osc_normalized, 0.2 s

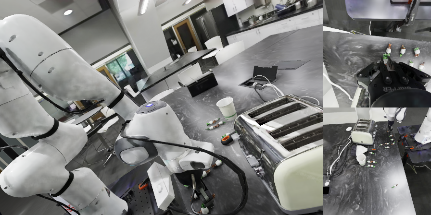R 333 -185 70, -1 0 -100, 2 100 0, 21. Camera 309 -533 512, 13 94 -31, 84 -27 -47

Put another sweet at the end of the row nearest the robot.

[-0.054, -0.131, -0.051, -0.002, 0.004, -0.043, 1.00]
